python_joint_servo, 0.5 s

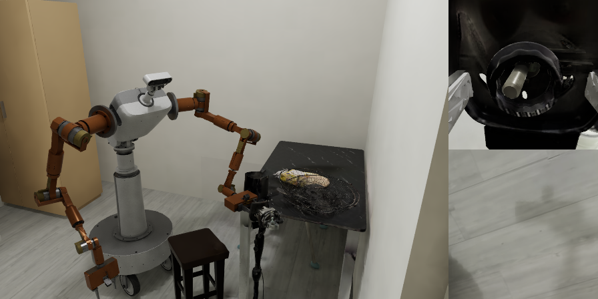R joints 116 -89 -68 -78 11 52 -8, 392 -428 -340, 12 0 -99, 1 -100 0, 84. L joints -37 72 63 -86 17 90 -155, 891 140 69, 97 -23 0, -23 -97 0, 61. Base. Camera 1728 -1076 920, -61 72 -34, 76 65 0
right.servo_j([2.023, -1.553, -1.194, -1.370, 0.186, 0.913, -0.148])
right.gripper.move(0.084)
left.servo_j([-0.642, 1.257, 1.104, -1.509, 0.290, 1.573, -2.710])
left.gripper.move(0.061)
base.move(0.000, 0.000, 0.000)

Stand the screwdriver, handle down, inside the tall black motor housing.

left.servo_j([-0.759, 1.174, 1.027, -1.782, 0.263, 1.618, -2.488])
left.gripper.move(0.060)
base.move(0.000, 0.000, 0.001)
